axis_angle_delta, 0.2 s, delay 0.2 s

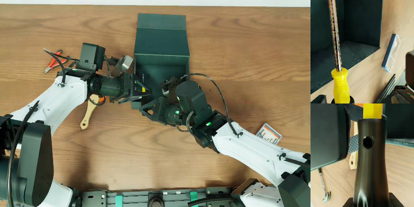R 267 30 120, 26 81 -53, -1 -54 -84, 19. L 318 35 134, 1 -86 -52, -5 -52 85, 47. Camera 63 29 785, 32 -4 -95, -3 -100 4

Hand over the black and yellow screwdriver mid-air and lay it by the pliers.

right position: 0.0 0.0 0.0; rotation: -0.43 -0.39 -0.81 0.1; gripper: 0.0
left position: -0.5 0.0 -1.4; rotation: 0.46 0.74 0.50 3.4; gripper: 3.8
